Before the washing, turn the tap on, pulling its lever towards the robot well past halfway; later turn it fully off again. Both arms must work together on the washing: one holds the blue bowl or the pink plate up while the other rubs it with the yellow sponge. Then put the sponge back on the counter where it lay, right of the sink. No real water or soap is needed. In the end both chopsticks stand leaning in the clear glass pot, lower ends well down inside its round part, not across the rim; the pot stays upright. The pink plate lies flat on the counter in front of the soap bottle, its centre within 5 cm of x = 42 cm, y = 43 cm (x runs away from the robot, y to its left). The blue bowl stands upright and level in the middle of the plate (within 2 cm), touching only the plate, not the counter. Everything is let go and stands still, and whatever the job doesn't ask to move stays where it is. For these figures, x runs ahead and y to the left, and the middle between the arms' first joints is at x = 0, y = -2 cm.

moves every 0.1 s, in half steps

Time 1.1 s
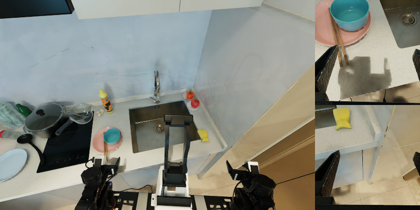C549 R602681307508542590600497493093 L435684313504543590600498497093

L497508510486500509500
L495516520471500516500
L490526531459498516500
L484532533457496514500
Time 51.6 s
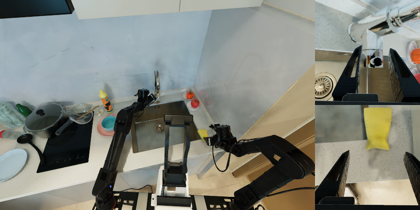C549 R581695348492577564599500513067 L489696438530550581573433514030

L491484480502498502500
L486478463504496502500
L488468457
L495466474
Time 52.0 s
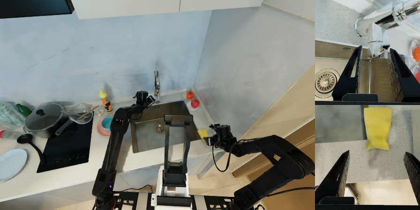C549 R581695348492577564599500513067 L486695432527550582574434516030

L497470480
L499476478504498500500
L499480476
L501482480
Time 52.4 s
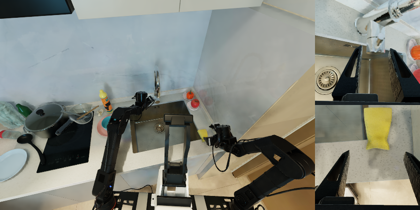C549 R581695348492577564599500513067 L485693429526549583574434516030

L499482484
L499484486
L501484486504500500500
L501484484
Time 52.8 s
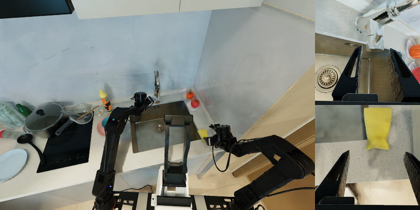C549 R581695348492577564599500513067 L484691426526548584574434515030

L501488488
L504490494
L504492498
L504494498
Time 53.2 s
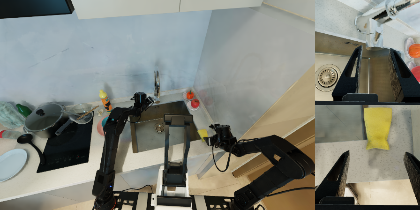C549 R581695348492577564599500513067 L484690425526548584573434515030

L504494498
L504494498
L504496500
hold
hold
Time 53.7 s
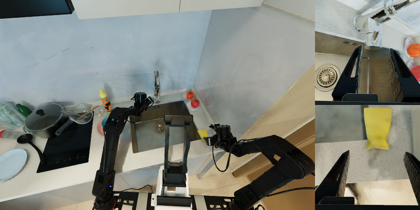C549 R581695348492577564599500513067 L484690425526548584573434515030

hold
hold
hold
hold
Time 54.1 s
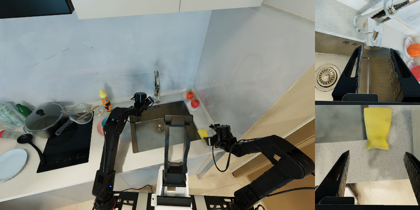C549 R581695348492577564599500513067 L484690425526548584573434515030

hold
hold
hold
hold
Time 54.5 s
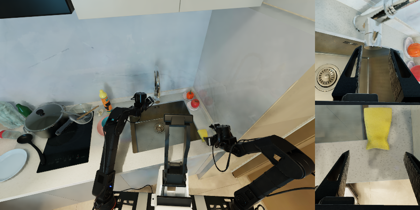C549 R581695348492577564599500513067 L484690425526548584573434515030

hold
hold
hold
hold
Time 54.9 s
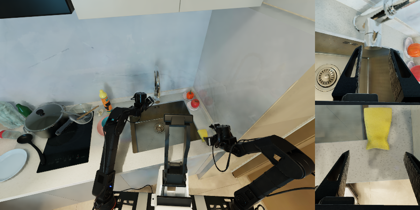C549 R581695348492577564599500513067 L484690425526548584573434515030

done
